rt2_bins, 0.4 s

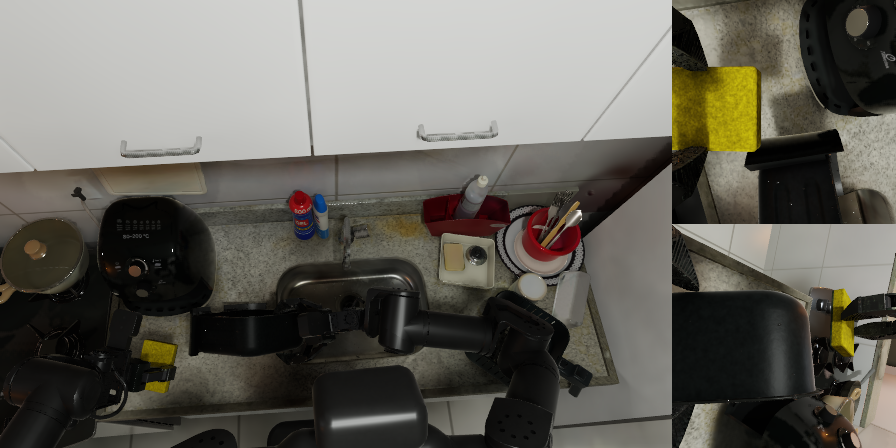R 300 182 195, 2 84 -55, 98 8 17, 89. L 239 443 225, 25 -8 -96, -24 -97 2, 65. Camera 40 38 1377, 42 -2 -91, -6 -100 0

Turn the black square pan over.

0 128 127 125 129 163 107 50 128 128 128 128 128 128 111
